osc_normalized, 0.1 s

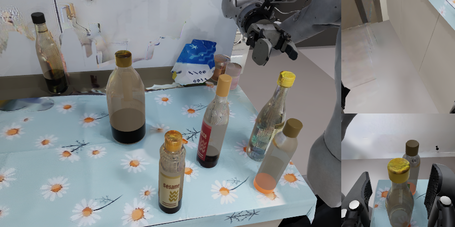R 270 -65 276, 1 99 -13, 100 -1 0, 63. L 356 451 180, 90 -36 -25, -37 -93 2, 121. Camera 633 402 546, -19 -74 -65, -98 20 6

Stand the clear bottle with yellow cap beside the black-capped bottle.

[0.004, 0.100, -0.078, 0.000, 0.000, 0.000, -0.03, 0.000, 0.000, 0.000, 0.000, 0.000, 0.000, -1.00]
